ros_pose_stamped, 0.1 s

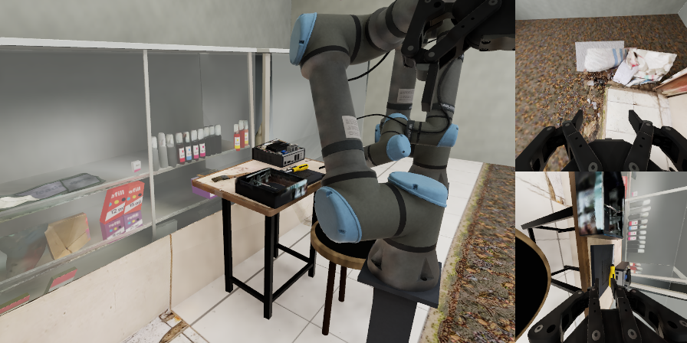R 341 -96 63, 86 -19 -48, 47 -10 88, 27. L -58 682 427, 0 49 -87, 100 -1 -1, 87. Camera -31 1000 469, 49 -80 -34, -85 -52 0
right_pose: {position: {x: 0.3409, y: -0.0958, z: 0.0630}, orientation: {x: 0.669, y: 0.540, z: 0.320, w: 0.398}}
right_gripper: {position: 0.0266}
left_pose: {position: {x: -0.0577, y: 0.6823, z: 0.4272}, orientation: {x: -0.690, y: -0.679, z: -0.176, w: 0.181}}
left_gripper: {position: 0.0870}

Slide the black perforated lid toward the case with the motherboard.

right_pose: {position: {x: 0.3288, y: -0.0825, z: 0.0772}, orientation: {x: 0.670, y: 0.539, z: 0.321, w: 0.397}}
right_gripper: {position: 0.0261}
left_pose: {position: {x: -0.0579, y: 0.6825, z: 0.4273}, orientation: {x: -0.689, y: -0.679, z: -0.176, w: 0.181}}
